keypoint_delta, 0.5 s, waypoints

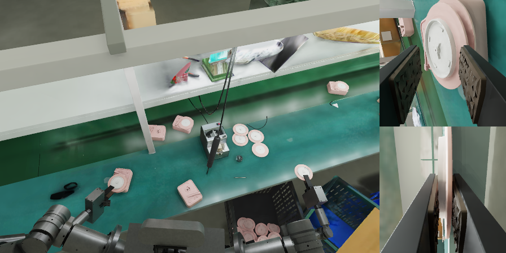R 684 1258 508, -10 0 100, -1 100 0, 7. L -420 1182 404, 34 51 79, -19 86 -47, 29. Camera 1263, 0 82 57, 100 0 0

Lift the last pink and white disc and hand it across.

R502480501500504499501495499 L500495497496511491500506499
